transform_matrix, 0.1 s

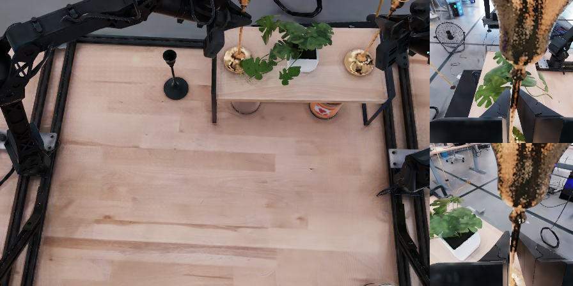R 251 -305 311, 69 59 -42, 65 -76 1, 5. L 239 -33 311, 9 -90 -42, -99 -10 0, 5. Camera -263 0 999, 33 2 -94, 5 -100 0
right matrix: 0.314 0.652 0.690 0.251 0.281 -0.758 0.589 -0.305 0.907 0.008 -0.421 0.311; gripper: 0.005
left matrix: 0.040 -0.995 0.092 0.239 -0.413 -0.101 -0.905 -0.033 0.910 -0.002 -0.415 0.311; gripper: 0.005

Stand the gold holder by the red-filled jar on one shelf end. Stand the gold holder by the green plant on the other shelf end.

right matrix: 0.322 0.649 0.689 0.252 0.279 -0.761 0.586 -0.305 0.905 0.003 -0.426 0.305; gripper: 0.000
left matrix: 0.048 -0.994 0.097 0.239 -0.413 -0.108 -0.904 -0.033 0.909 0.003 -0.416 0.306; gripper: 0.000
